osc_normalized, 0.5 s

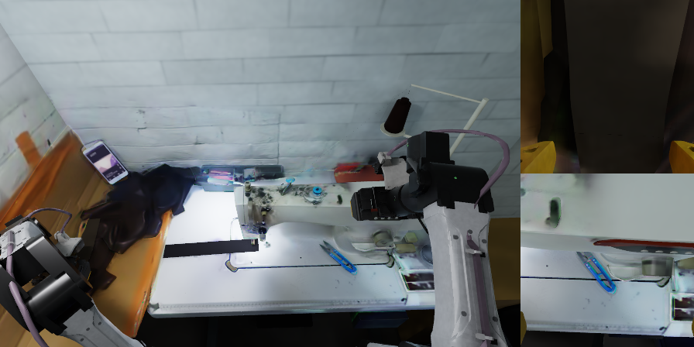R 279 -279 310, 48 2 -88, 4 -100 0, 94. L 239 543 57, -4 9 -99, 7 -99 -10, 63. Camera -85 0 821, 68 -1 -73, -3 -100 -1

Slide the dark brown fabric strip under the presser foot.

[0.000, 0.000, 0.000, 0.000, 0.000, 0.000, -1.00, 0.063, -0.142, 0.229, -0.014, -0.087, -0.243, -0.36]
